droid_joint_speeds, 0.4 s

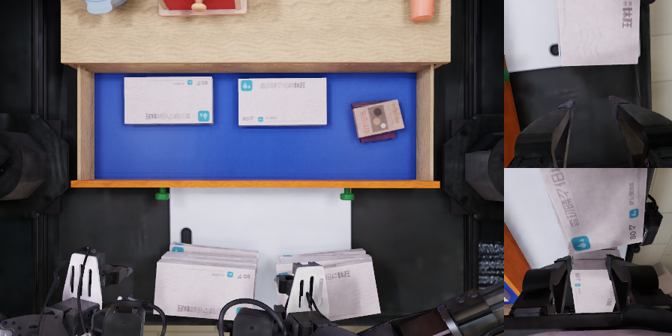R joints 31 12 3 -14 58 42, -208 -42 144, 1 34 -94, -100 7 1, 35. L joints -45 -12 31 16 57 -49, -195 211 144, -2 -34 -94, -100 6 0, 35. Camera 1 -3 755, -1 1 -100, 0 -100 -1

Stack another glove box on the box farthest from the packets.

[0.01, 0.05, -0.05, 0.00, 0.01, 0.01, 0.43, 0.01, 0.07, -0.05, 0.00, -0.02, 0.00, 0.43]
